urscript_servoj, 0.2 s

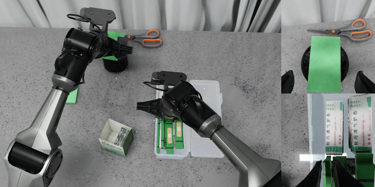R joints 36 107 -94 -4 64 39, 346 -30 63, 28 12 -95, 0 -99 -12, 14. L joints -21 116 -124 7 65 -15, 513 137 164, 66 -10 -75, -15 -99 0, 76. Camera 3 5 859, 45 4 -89, 4 -100 -2
servoj([0.6369, 1.8644, -1.6325, -0.0627, 1.1154, 0.6781]) # right
rq_move(220) # right
servoj([-0.3744, 2.0244, -2.1577, 0.1163, 1.1267, -0.2564]) # left
rq_move(62) # left

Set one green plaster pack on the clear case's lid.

servoj([0.6392, 1.8672, -1.6028, -0.0655, 1.0806, 0.6811]) # right
rq_move(222) # right
rq_move(64) # left
